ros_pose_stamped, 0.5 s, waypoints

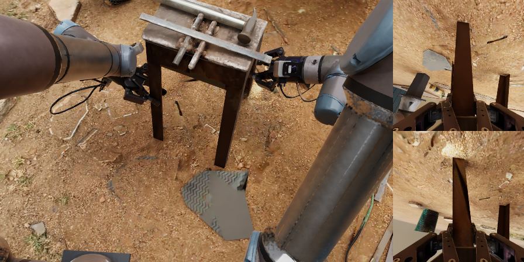R 632 -128 -228, 34 81 -48, -94 29 -17, 39. L 514 150 -218, -32 -81 -50, 95 -26 -20, 40. Camera 80 3 529, 40 4 -92, 5 -100 -2
right_pose: {position: {x: 0.6324, y: -0.1281, z: -0.2278}, orientation: {x: -0.547, y: 0.663, z: 0.241, w: 0.452}}
right_gripper: {position: 0.0394}
left_pose: {position: {x: 0.5143, y: 0.1498, z: -0.2179}, orientation: {x: 0.656, y: 0.564, z: -0.446, w: 0.232}}
left_gripper: {position: 0.0400}

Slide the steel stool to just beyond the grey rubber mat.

right_pose: {position: {x: 0.6453, y: -0.1247, z: -0.2157}, orientation: {x: -0.574, y: 0.636, z: 0.252, w: 0.450}}
right_gripper: {position: 0.0003}
left_pose: {position: {x: 0.5066, y: 0.1443, z: -0.2089}, orientation: {x: 0.628, y: 0.586, z: -0.443, w: 0.258}}
left_gripper: {position: 0.0004}
